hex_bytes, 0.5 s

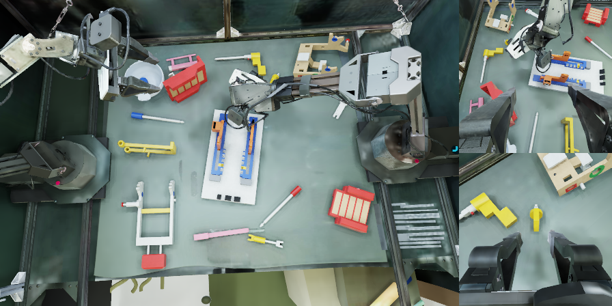R 107 803 434, 40 75 52, 79 -1 -61, 31. L -167 567 327, 81 58 9, 12 -2 -99, 63. Camera 861, -1 97 26, 100 1 0

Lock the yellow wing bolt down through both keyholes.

7FC80781080E8078027E07FE8017FB800800800000
